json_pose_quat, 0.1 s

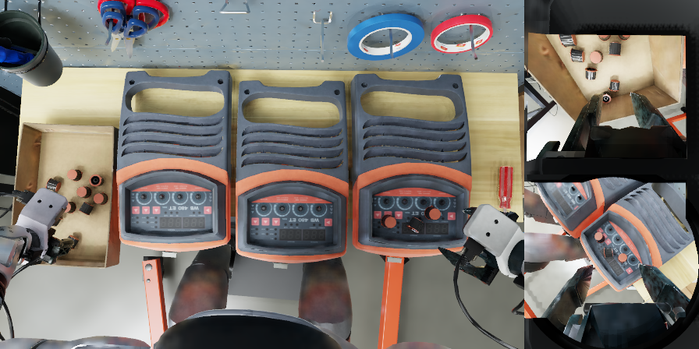R 144 -290 156, 28 46 -84, 83 -55 -2, 69. L 104 376 74, 2 -2 -100, -37 -93 1, 41. Camera 153 0 855, 10 2 -99, 3 -100 -2
{"right": {"position": [0.144, -0.290, 0.156], "rotation": [0.143, -0.847, -0.450, -0.244], "gripper": 0.069}, "left": {"position": [0.104, 0.376, 0.074], "rotation": [0.007, 0.982, -0.186, 0.009], "gripper": 0.041}}

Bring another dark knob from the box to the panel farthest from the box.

{"right": {"position": [0.143, -0.298, 0.159], "rotation": [0.130, -0.855, -0.438, -0.243], "gripper": 0.070}, "left": {"position": [0.101, 0.378, 0.065], "rotation": [0.002, 0.983, -0.184, 0.002], "gripper": 0.042}}
